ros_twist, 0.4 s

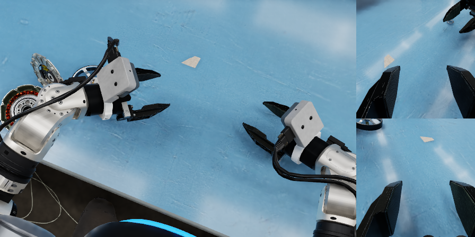R 330 -53 44, 33 88 -34, 93 -37 -4, 52. L 292 120 88, 60 -70 -38, -77 -64 -2, 52. Camera 83 -2 697, 28 11 -95, 38 -92 0

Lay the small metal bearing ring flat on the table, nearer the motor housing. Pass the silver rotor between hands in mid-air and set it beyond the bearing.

right_twist: {linear: {x: 0.057, y: -0.147, z: -0.027}, angular: {x: -0.49, y: 0.20, z: -0.29}}
right_gripper: {position: 0.034}
left_twist: {linear: {x: 0.063, y: 0.158, z: -0.008}, angular: {x: 0.75, y: 0.76, z: -0.10}}
left_gripper: {position: 0.018}
